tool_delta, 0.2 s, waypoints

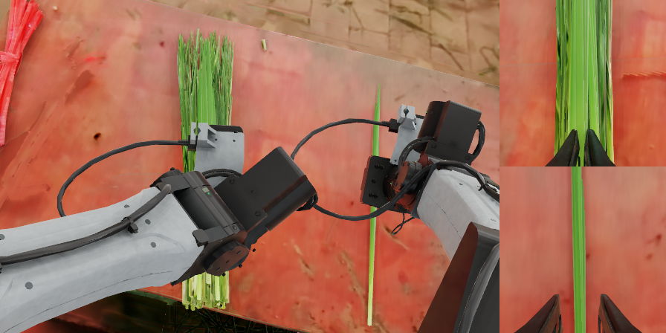R 287 665 368, 9 86 50, 99 -1 -16, 26. L 26 610 300, -3 79 61, 100 1 5, 7. Camera 718, 11 86 50, 99 -13 0

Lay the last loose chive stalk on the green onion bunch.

R486500519501497500499 L488499513501499501498
